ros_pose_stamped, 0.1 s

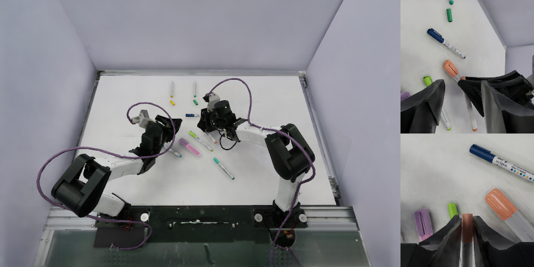R 393 1 73, 57 61 -55, 53 -79 -31, 11. L 354 111 130, 93 -23 -28, 14 -49 86, 46. Camera -164 13 954, 50 -1 -87, 0 -100 1
right_pose: {position: {x: 0.3928, y: 0.0013, z: 0.0733}, orientation: {x: -0.861, y: -0.189, z: -0.391, w: 0.266}}
right_gripper: {position: 0.0111}
left_pose: {position: {x: 0.3544, y: 0.1112, z: 0.1304}, orientation: {x: 0.727, y: 0.335, z: 0.468, w: 0.376}}
left_gripper: {position: 0.0464}

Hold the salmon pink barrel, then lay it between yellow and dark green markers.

right_pose: {position: {x: 0.4169, y: 0.0231, z: 0.1040}, orientation: {x: -0.836, y: -0.075, z: -0.401, w: 0.366}}
right_gripper: {position: 0.0000}
left_pose: {position: {x: 0.3543, y: 0.1111, z: 0.1304}, orientation: {x: 0.727, y: 0.335, z: 0.468, w: 0.376}}
left_gripper: {position: 0.0471}
